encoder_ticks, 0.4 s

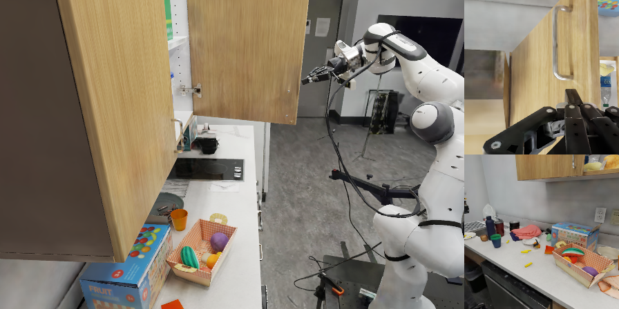R joints 41 -24 -100 -76 42 92 -80, 349 -494 669, 86 31 -41, -34 94 -1, 0. Camera 360 767 925, 20 -88 -43, -97 -22 0
2515,1778,913,1189,2521,3100,1142,0

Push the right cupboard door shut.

2503,1799,967,1140,2557,3149,1140,0
